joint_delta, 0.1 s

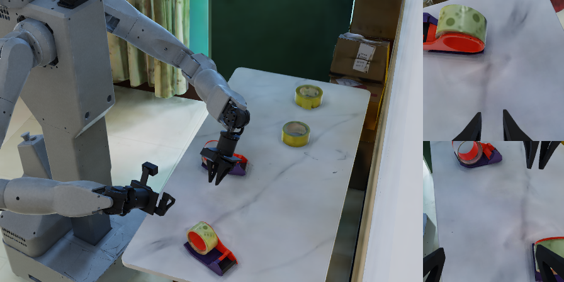R joints -17 -49 15 98 -18 -17 75, 560 -235 161, 12 83 -54, 99 -10 8, 89. L joints 55 18 -54 -75 -7 36 79, 657 -81 153, -5 -53 -84, -99 10 0, 20. Torso joints -380. Base. Head 0 54. Camera 1372 -1291 1408, -40 68 -62, 86 51 0

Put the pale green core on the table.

L500500500500500500500501 B510498496
